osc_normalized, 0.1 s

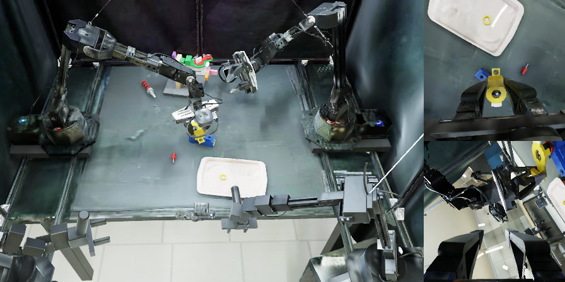R 58 -108 200, -79 62 6, -35 -36 -86, 31. L -45 5 80, -24 -11 -97, -40 92 0, 34. Camera -883 -16 1017, 65 -2 -76, -2 -100 0

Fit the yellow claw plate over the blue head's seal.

[0.000, 0.000, 0.000, 0.000, 0.000, 0.000, -0.06, 0.001, -0.003, -0.006, 0.000, 0.000, 0.000, 1.00]
